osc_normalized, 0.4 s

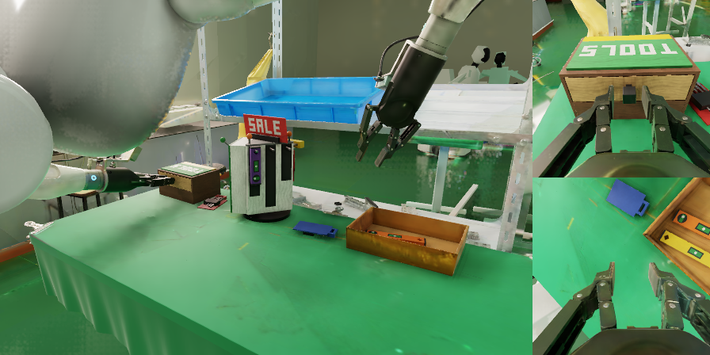R 337 -335 239, 4 40 -92, 59 -75 -30, 41. L 389 337 76, 97 -9 -24, -9 -100 -1, 34. Camera -435 -534 422, 82 49 -28, 51 -86 0

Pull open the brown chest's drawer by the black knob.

[0.000, 0.000, 0.000, 0.000, 0.000, 0.000, 0.15, 0.034, -0.005, -0.011, 0.002, -0.006, -0.001, 0.82]
